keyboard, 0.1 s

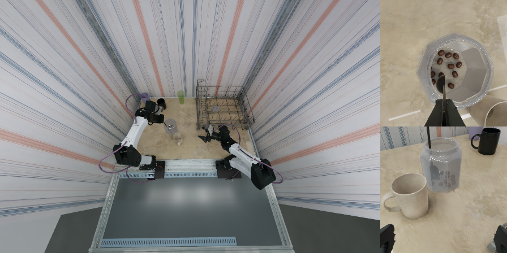R 82 776 388, -87 28 41, 43 1 90, 80. L -228 743 484, 24 87 42, 97 -18 -19, 3. Camera 954, -1 87 49, 100 1 0

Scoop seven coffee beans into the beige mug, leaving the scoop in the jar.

L> x3
